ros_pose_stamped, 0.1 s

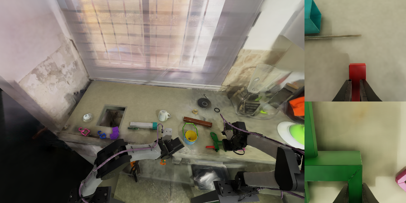R 222 -426 22, 17 -1 -98, -4 -100 0, 9. L 278 -32 55, 70 -10 -70, -17 -99 -3, 7. Camera -79 64 875, 64 -3 -77, -4 -100 0
right_pose: {position: {x: 0.2224, y: -0.4258, z: 0.0221}, orientation: {x: 0.996, y: -0.018, z: 0.087, w: 0.003}}
right_gripper: {position: 0.0093}
left_pose: {position: {x: 0.2783, y: -0.0321, z: 0.0550}, orientation: {x: 0.919, y: -0.084, z: 0.385, w: 0.018}}
left_gripper: {position: 0.0073}

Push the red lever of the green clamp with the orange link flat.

right_pose: {position: {x: 0.2224, y: -0.4257, z: 0.0221}, orientation: {x: 0.996, y: -0.019, z: 0.087, w: 0.003}}
right_gripper: {position: 0.0000}
left_pose: {position: {x: 0.2865, y: -0.0370, z: 0.0255}, orientation: {x: 0.924, y: -0.090, z: 0.370, w: 0.030}}
left_gripper: {position: 0.0078}
